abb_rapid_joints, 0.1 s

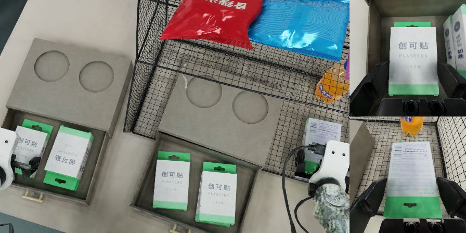R joints -47 -65 46 7 89 26 -24, 390 -222 44, 77 1 -64, 3 -100 1, 81. L joints 9 67 26 12 -41 45 -33, 233 403 27, 61 1 -80, 0 -100 -1, 71. Camera 73 16 934, 34 9 -94, 26 -97 0
T_ROB_R: MoveAbsJ [-47.0,-64.9,45.7,6.8,89.4,25.8,-23.8], vmax, fine, tool0;
T_ROB_R: g_MoveTo 81.3;
T_ROB_L: MoveAbsJ [9.3,67.3,26.2,11.6,-40.7,45.4,-33.4], vmax, fine, tool0;
T_ROB_L: g_MoveTo 71.4;

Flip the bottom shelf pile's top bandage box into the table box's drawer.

T_ROB_R: MoveAbsJ [-47.0,-64.8,45.9,6.9,89.2,25.5,-23.8], vmax, fine, tool0;
T_ROB_R: g_MoveTo 76.3;
T_ROB_L: g_MoveTo 65.8;
